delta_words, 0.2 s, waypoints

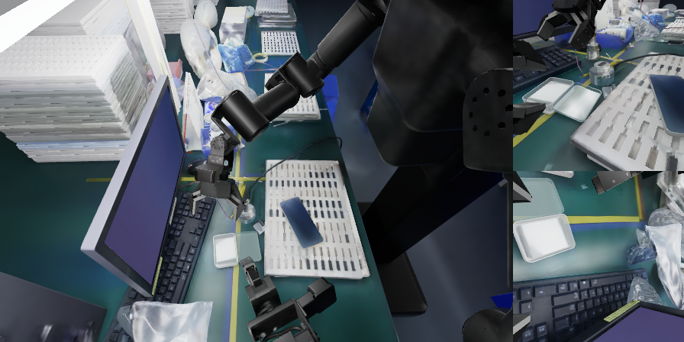R -118 593 295, -14 71 -69, -98 0 19, 107. L -21 588 169, -34 53 77, 25 84 -47, 37. Camera 681, 0 78 62, 100 1 0

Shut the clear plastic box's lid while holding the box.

R right 0 tipaway 0 L left 1 down 15 away 11 tipnear 1 cw 4 tipleft 1 close 1
